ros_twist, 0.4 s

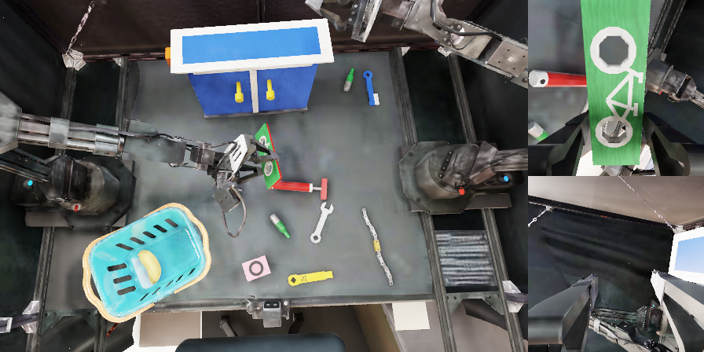R 218 -81 435, 48 88 -5, 20 -17 -96, 45. L 18 -1 151, -2 -84 -54, 31 -52 80, 50. Camera -182 14 814, 25 -1 -97, -5 -100 -1

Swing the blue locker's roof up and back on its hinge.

right_twist: {linear: {x: 0.028, y: -0.093, z: -0.058}, angular: {x: -0.08, y: 0.07, z: 0.03}}
right_gripper: {position: 0.040}
left_twist: {linear: {x: 0.014, y: -0.017, z: -0.027}, angular: {x: 0.23, y: 0.11, z: 0.23}}
left_gripper: {position: 0.038}
